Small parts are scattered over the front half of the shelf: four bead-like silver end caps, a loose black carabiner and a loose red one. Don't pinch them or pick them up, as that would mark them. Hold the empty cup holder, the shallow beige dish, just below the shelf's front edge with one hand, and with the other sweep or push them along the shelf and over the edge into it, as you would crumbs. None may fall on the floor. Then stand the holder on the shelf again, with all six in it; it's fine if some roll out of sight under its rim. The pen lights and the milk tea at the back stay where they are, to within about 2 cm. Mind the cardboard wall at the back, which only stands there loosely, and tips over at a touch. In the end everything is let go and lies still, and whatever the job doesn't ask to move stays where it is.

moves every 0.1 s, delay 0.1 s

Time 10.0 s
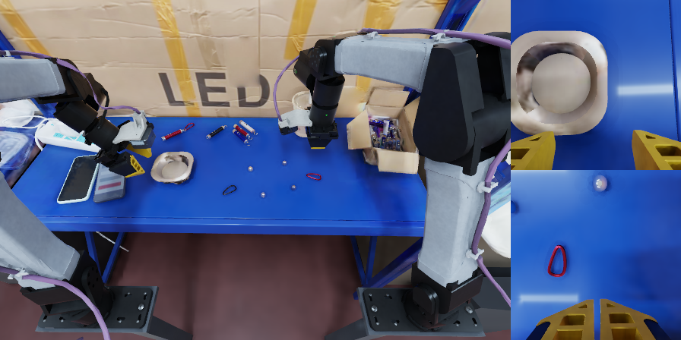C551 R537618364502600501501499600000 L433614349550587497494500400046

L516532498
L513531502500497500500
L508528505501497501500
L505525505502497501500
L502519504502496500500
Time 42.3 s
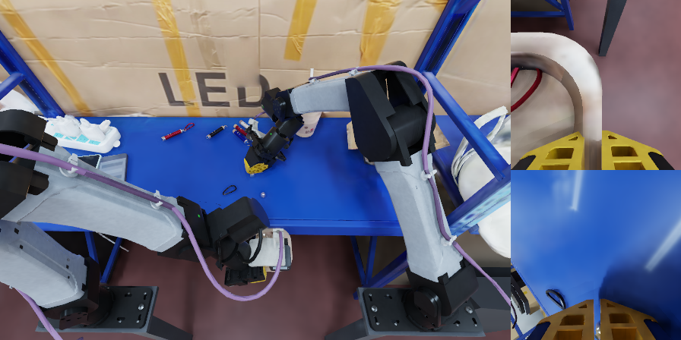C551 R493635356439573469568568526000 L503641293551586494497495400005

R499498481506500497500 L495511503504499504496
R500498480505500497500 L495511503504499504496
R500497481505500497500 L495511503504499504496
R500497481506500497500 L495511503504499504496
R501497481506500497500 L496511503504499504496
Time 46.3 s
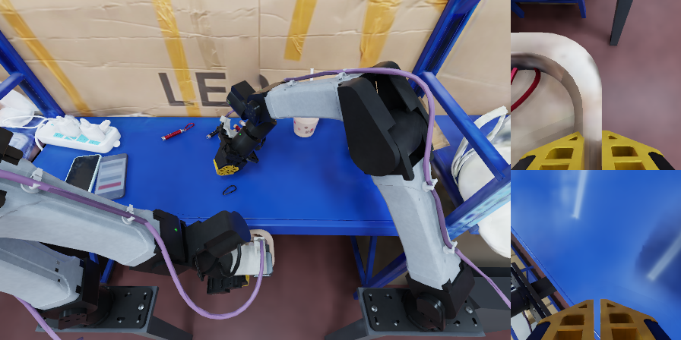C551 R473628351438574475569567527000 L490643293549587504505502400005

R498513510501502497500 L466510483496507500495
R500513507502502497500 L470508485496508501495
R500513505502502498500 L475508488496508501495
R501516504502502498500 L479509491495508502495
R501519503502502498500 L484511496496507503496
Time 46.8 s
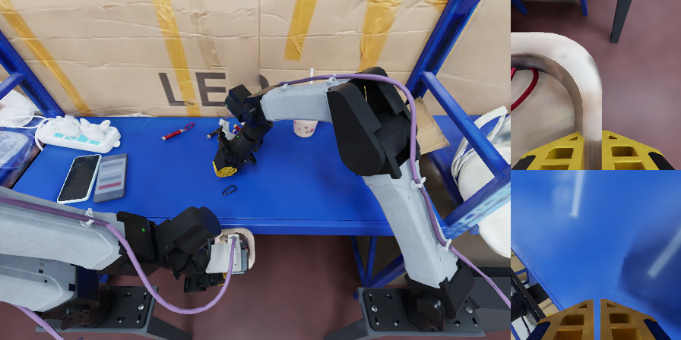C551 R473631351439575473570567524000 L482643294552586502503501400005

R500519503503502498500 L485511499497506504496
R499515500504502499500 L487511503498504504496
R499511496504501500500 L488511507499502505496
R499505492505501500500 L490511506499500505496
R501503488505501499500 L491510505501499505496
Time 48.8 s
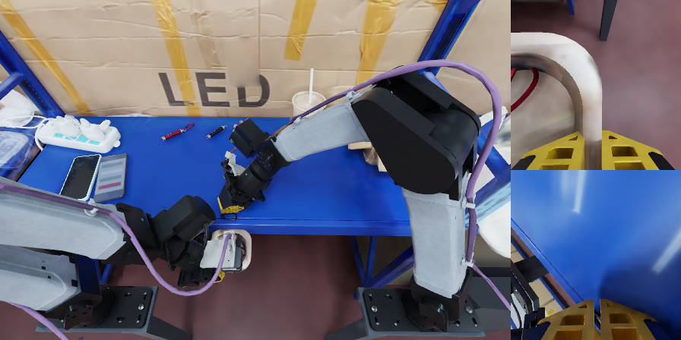C551 R478635324437573473569568523000 L480644294551586495497496400005

R502502488504502497500 L498506503502499503495
R502502490504502497500 L498506505502499503495
R503502487504501497500 L498506505502499503495
R502502489504501496500 L498506506502499503496
R502502490504501496500 L498506505503499503496
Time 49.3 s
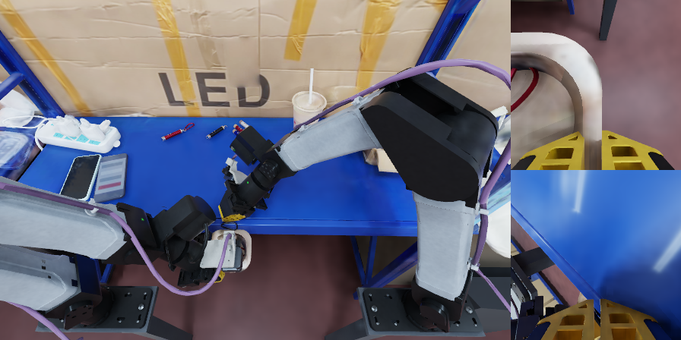C551 R479635320437573473569568523000 L480644294551586494497495400005

R502502491504502497500 L498506506503499503496
R503502490504502497500 L498506506503499503496
R502502490504502497500 L498506506503499503496
R502502491504501497500 L498506506503499503496
R501502494504501497500 L498506506503499503496
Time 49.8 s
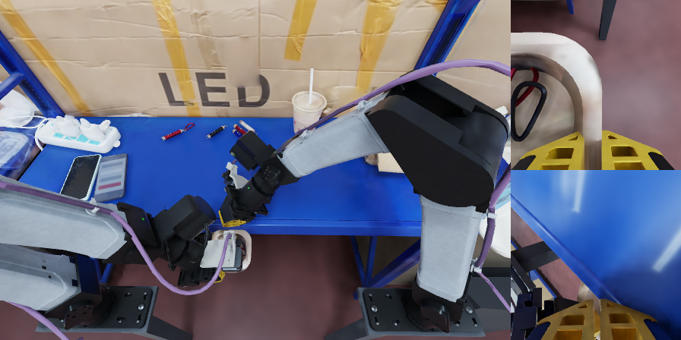C551 R479635317437573474570568523000 L480644294551586494497495400005

R502502496503501497500 L498506506503499503496
R502502497503501497500 L498505505503499503496
R502502497503501497500 L498505506503499503496
R502502497504501497500 L498505506503499503496
R502502497504501497500 L498506506503499503496
R502502497504501497500 L498506506503499503496
R502502497503501497500 L498505506503499503496
R502502497503501497500 L498505506503499503496
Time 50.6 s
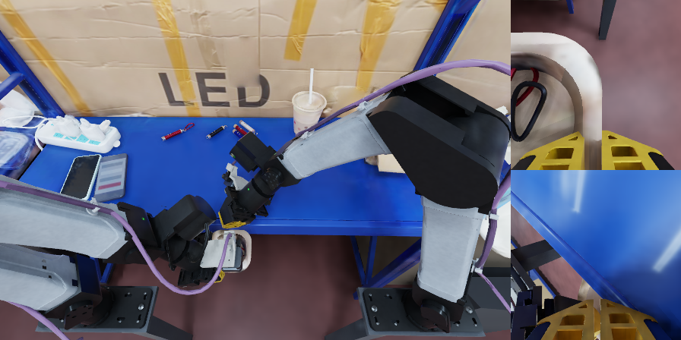C551 R479635317437573474570568524000 L480644294551586494497495400005

R501501498503501497500 L498505505503499503496
R502502499503501497500 L498506505503499502496
R502502499503501497500 L498505505503499502495
R502502499503501497500 L498505506503499502495
R502502499503501497500 L498505505503499502495
R502502500503501497500 L498506505503499503496
R502501500502501497500 L498506505503499503496
R502502499502501497500 L498505506503499502496
R502501500502501497500 L498505506503499503496
R502501500503501498500 L498505505503499503496
R502501500503501498500 L498506506503499503496
R502501500502501497500 L498505506503499502496
R502502500502501497500 L498506505504499502496
R502501500502501497500 L498506505503499503496
R501501500503501498500 L498506506503499503496
R501501500503501498500 L498505506504499502496
R504494502503501498500 L498505506504499502496
R507487505502501497500 L498506505503499503496
R513474509502501497500 L498502502503499502496
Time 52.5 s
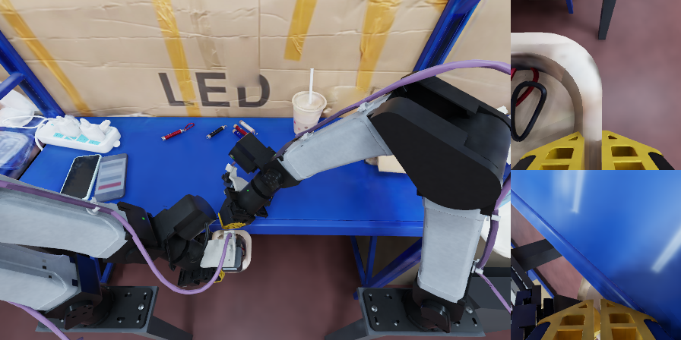C551 R479635316438574474570567524000 L480644294551586494497495400005

R516461514503501498500 L498498499504499502496
R512457517505500501500 L498497498504499503496
R516454521508500501514 L498495493503499502496
R524457518509499499510 L500493488
R528463515508499498507 L501493486
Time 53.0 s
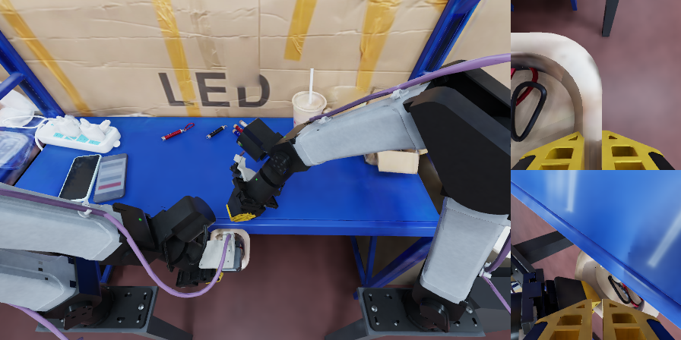C551 R487627318442577475574563522011 L479642294549587498499499400005

R533467514509499496512 L500490485
R537471513510499495513 L499489485
R539474512510499494507 L499487484497502502495
R542475511510498493514 L499481484496503502495
R545479508510498492514 L498477485496503502495
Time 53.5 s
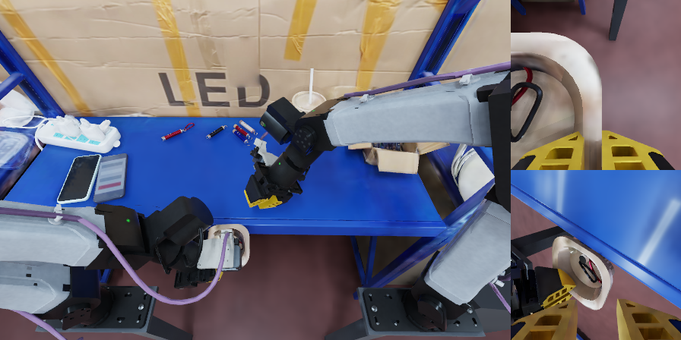C551 R501618322447582481579557524028 L480636294550586503502502400005

R545481506509498492507 L497476485496504502495
R547482505509498491514 L497475486496504503496
R549483504508498490514 L494477484494505505496
R548485502507498490507 L491482481492505506496
R549485502507498490514 L490490490492506506496
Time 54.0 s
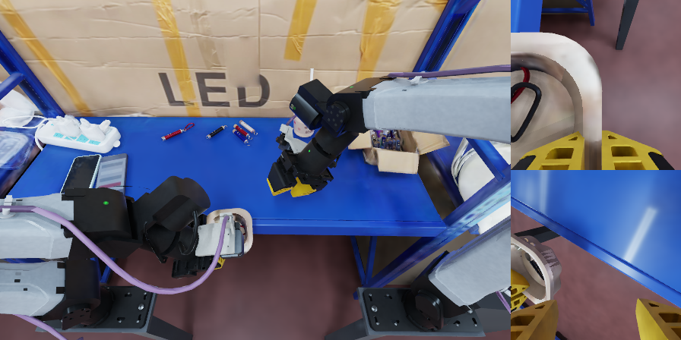C551 R517612325455588488584547527049 L482621296553584507504506400005

R550485501508497490514 L490496499492506506496
R548485501507497490507 L492500504492507506496
R549485501507497489514 L496505504491511504496
R550484500507497489514 L500509504491513503495
R548483501507497489507 L501510504491513502496
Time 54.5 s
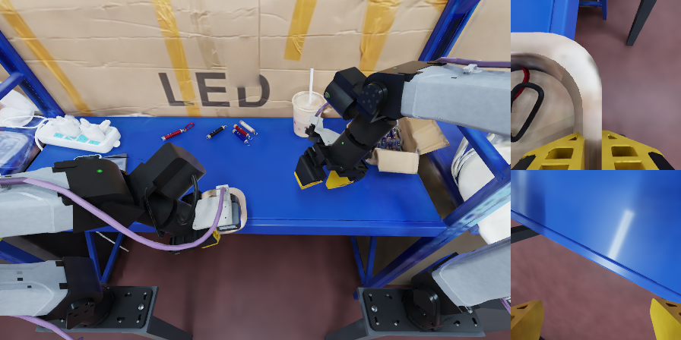C551 R534609327464593494589536529076 L478618308548587511511506401005

R548481502508497490512 L505509506491514500495
R548479503508496490512 L507507510491514499495
R540480504508496491506 L508507505491514498495
R532480504508496492505 L510507506491514497495
R525481503507496494505 L511508506491514497495
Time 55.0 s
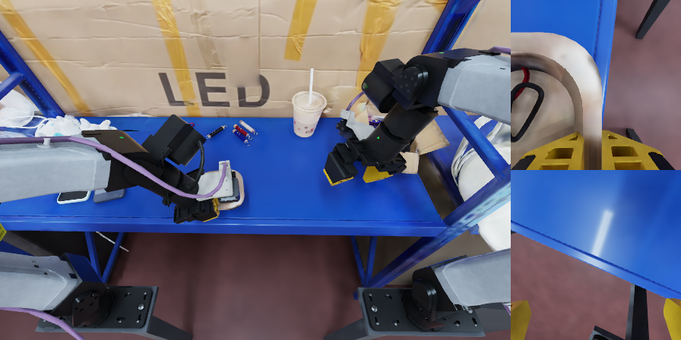C551 R550605328474596498592526530089 L477620322546588510509506401005

R520483503506497495500 L511508502491513497495
R514484504506497496500 L511515495490512496495
R508486503506497497500 L511519489489512496495
R506486503505497498500 L512520488488511496495
R505486504505498498500 L515518487490511494495
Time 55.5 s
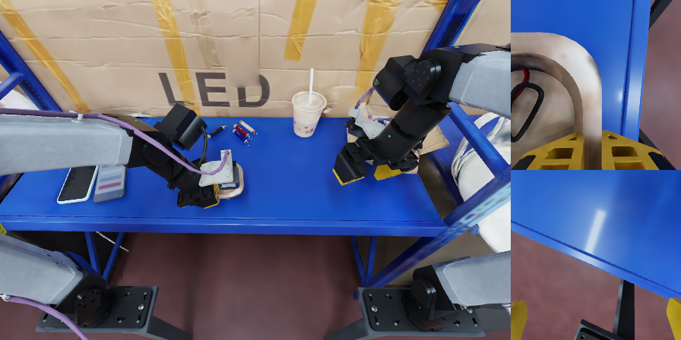C551 R553605327476597499592523531091 L476624330543590505508502400005

R505486504505498498500 L517515486492510493495
R505486504505499499500 L517514484492510493495
R505486504505499499500 L516514483492509493495
R505486504505499499500 L515515481492509493495
R505487504505499499500 L514515480492509493495
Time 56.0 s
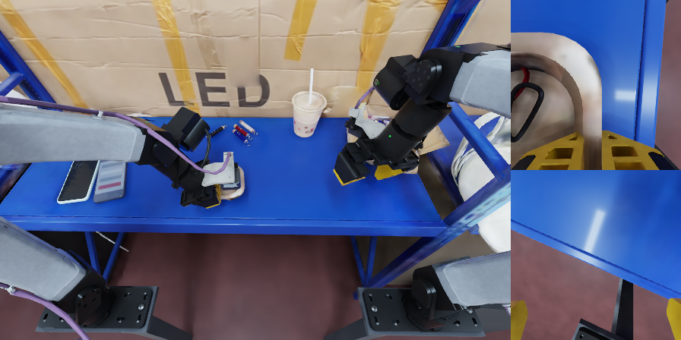C551 R553604327476597499592523532092 L477627332544590505507502400005

R505486504505499499500 L513517478492509494495
R505486504505499499500 L512519476491509495495
R505487504505499498500 L511517474490509495495
R505487504505499498500 L510516472490509495495
R505487504505499499500 L509515471490508495495
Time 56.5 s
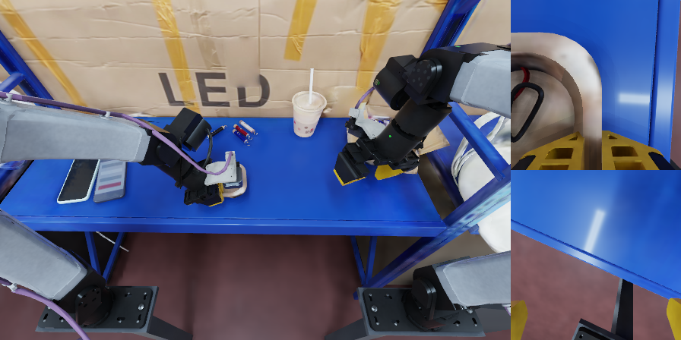C551 R553604327476597499592523532092 L478629334545589506506503400005

R504486504505499499500 L509514471490508496495
R504486504505499499500 L508514470489508496495
R504486504505499499500 L509513471489508496495
R504487504505499499500 L509513471489508496495
R504487504505499499500 L509513471489508496495
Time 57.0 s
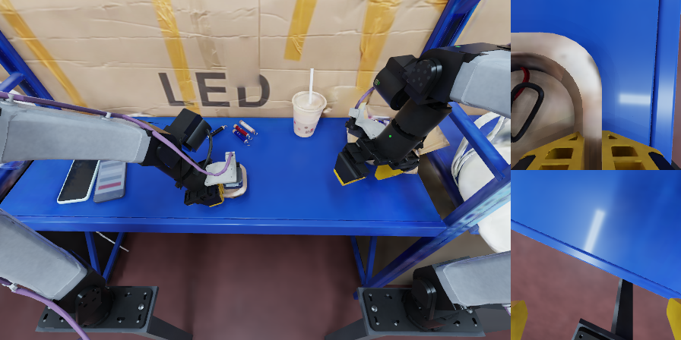C551 R553604327476597499592523532092 L478629334546589506506504400005

R504488503505499499500 L509513471490508496495
R504491503504499499500 L509513471490508496495
R504491503503500499500 L507512474490507496495
R504492503503500499500 L506512474490507497495
R504492503503500499500 L506512474490507497495
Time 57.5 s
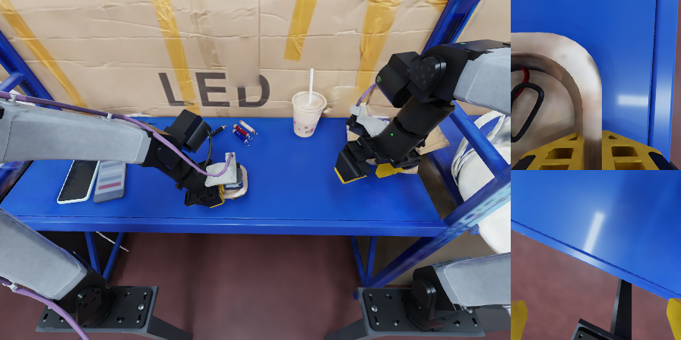C551 R553603328476597500592522533092 L478629334547588505505503400005

R504492503503500499500 L506511474491507497495
R504492503503500499500 L506511474491507497495
R504492503503500499500 L505511474491507498495
R504492503503500499500 L505511474491507498495
R503492503503500499500 L505511474491507498495
R503493502503499499500 L505511475491507498495
R502495501 L505511475491507498495
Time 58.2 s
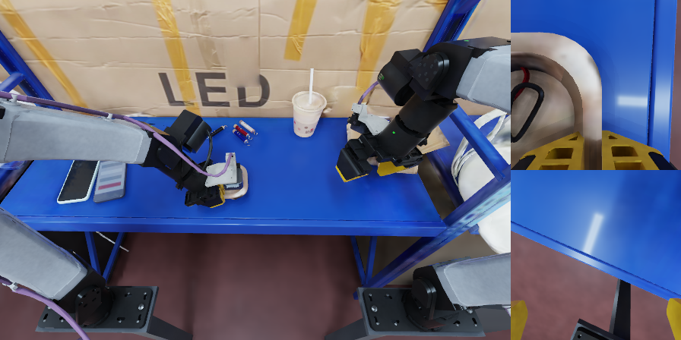C551 R554602328477597502592521533092 L479629334547588505505503400005

R501497500 L505511474491507498495
R501497501 L505511474491507498495
R501497501 L505511474491507498495
R501497501 L505511475491507498495
R501498501 L505511475491507498495
R501498501 L504511476491506498495
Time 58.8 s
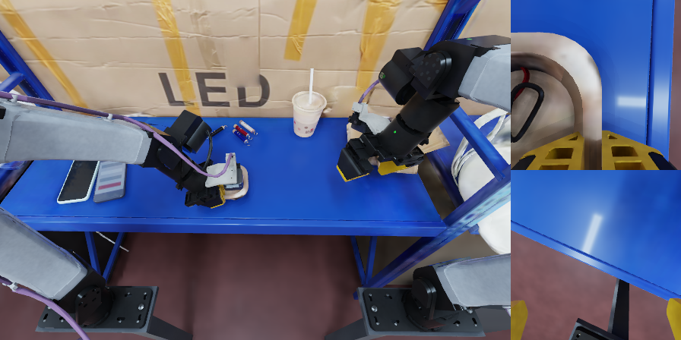C551 R554602328477597502592521533092 L479629333548588504504502400005

R501498501 L504511476491506499495
R501498501 L503511477491506499495
R501498501 L503510477492505499495
R500498501 L503510477492505499495
R500498501 L502510477492505499495
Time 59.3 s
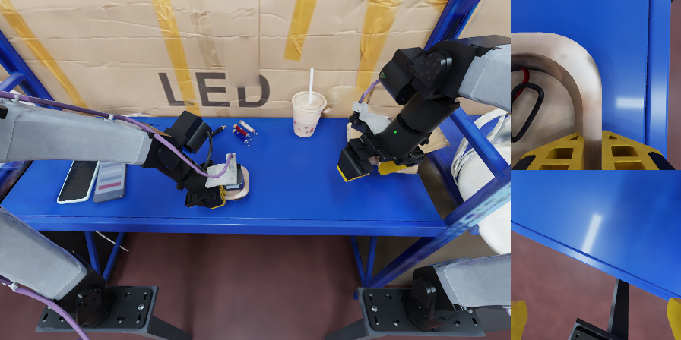C551 R554601328477597502592521534092 L479630333549587503504502400005

L502510478492505500495
L502510478492505500495
L502510478492505500495
L501508483492505500528
L500506489492505500528
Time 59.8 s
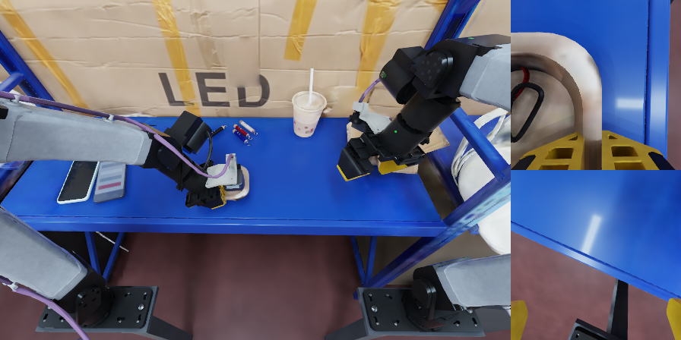C551 R554601328477597503592521534092 L479630333549587503503502400013

L499498489492505500519
L500487490494504499500
L498473489494504499500
L498460488496504498500
L496449489498503497500
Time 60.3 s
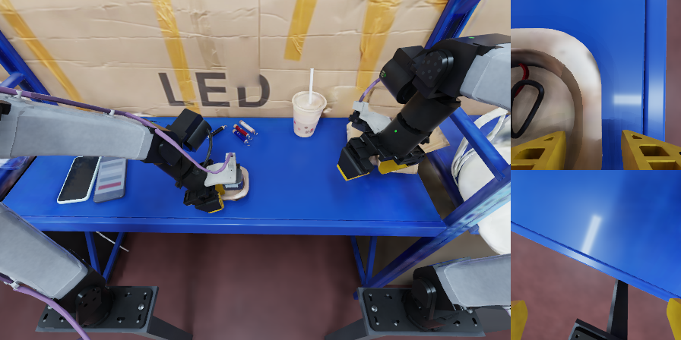C551 R554601328477597503592521534092 L478627333547588501502500400032

L493445487498503497500
L483447483496503498516
L475449480494504499516
L469451476493504500523
L468451473492505499516
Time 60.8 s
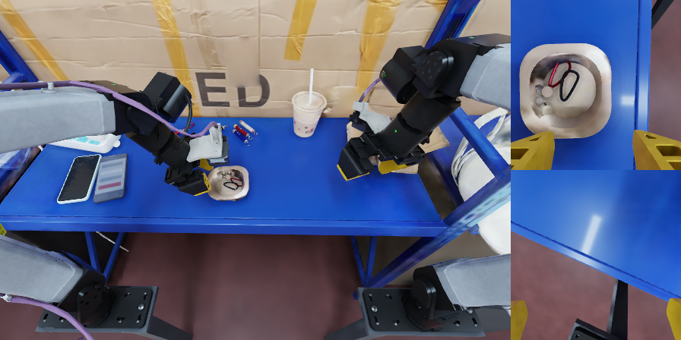C551 R554601328477597503592521534092 L471606335548588507504506400055

L473458472492506498516
L478464472491506498509
L490477472491507497505
L498486475492506497500
L503491477493505496500
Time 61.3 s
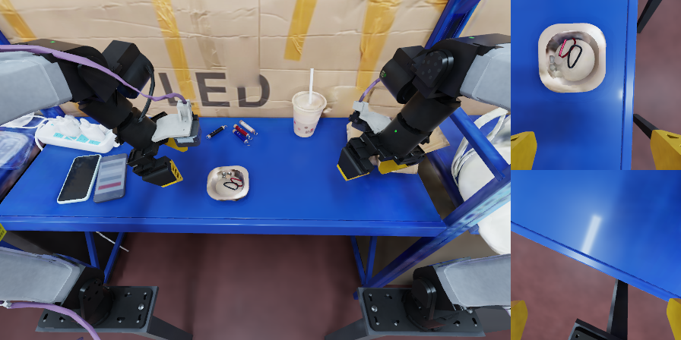C551 R554601328477597503592521534092 L461596333546589504502503400071

L505491481495504495500
L506490484496504495500
L506490484496504495500
L506491484495503495500
L506491485495503495500
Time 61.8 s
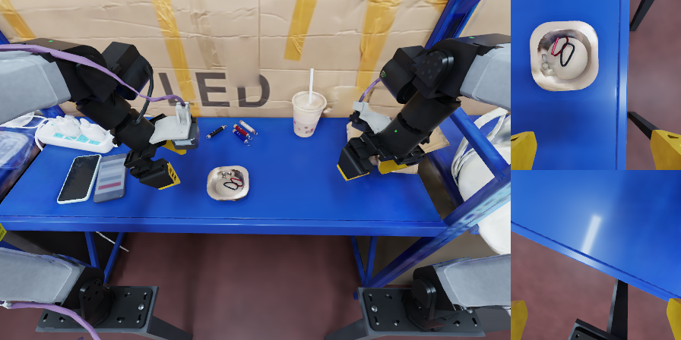C551 R554601328477597503592521534092 L461596332545589503501502400071

L506491485495503495500
L506491485496503495500
L506491486496503495500
L506491486496503495500
L506491486496503495500
L506491486496503495500
L506491486496503495500
L506491487496502496500
L505493491497502497500
L503495495
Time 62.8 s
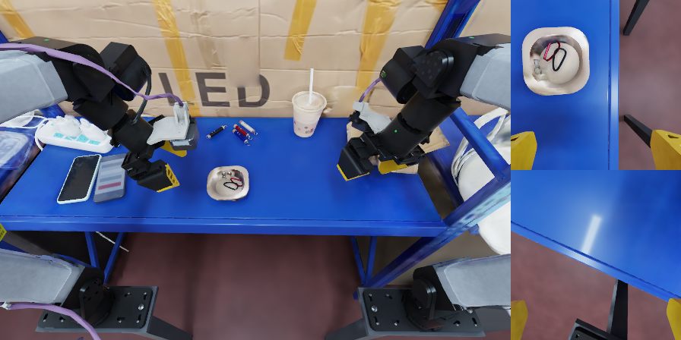C551 R554601328477597503592521534092 L462594329548588499500499400071

L502498497
L502498498
